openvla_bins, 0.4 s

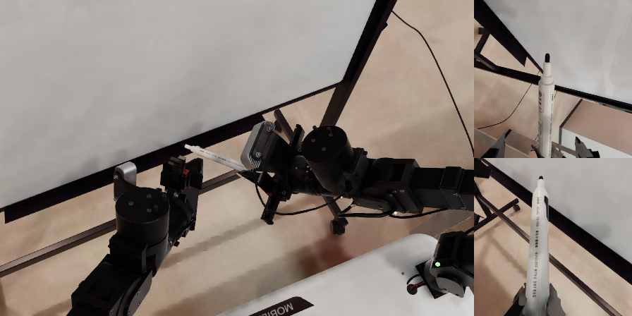R 17 21 696, -79 -6 61, 37 -85 38, 14. L -67 29 655, 30 -54 79, 17 -78 -60, 49. Camera 763, -1 -41 -91

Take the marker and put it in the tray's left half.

127 128 128 128 128 128 0 128 128 128 128 128 128 141
